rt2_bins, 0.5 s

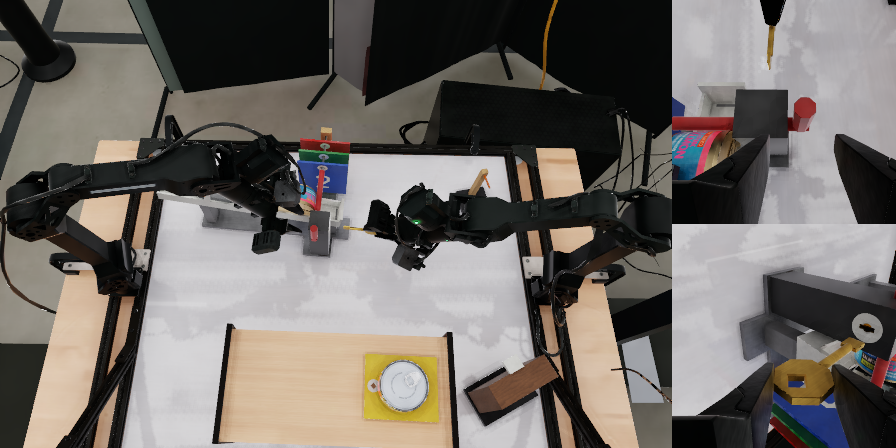R 90 -73 139, 22 68 -70, 5 71 71, 30. L 78 81 208, -4 -60 -80, -100 6 0, 32. Camera -303 12 1066, 40 -1 -92, 2 -100 1

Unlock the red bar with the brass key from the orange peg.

0 128 136 128 128 128 128 255 128 128 128 128 128 128 154
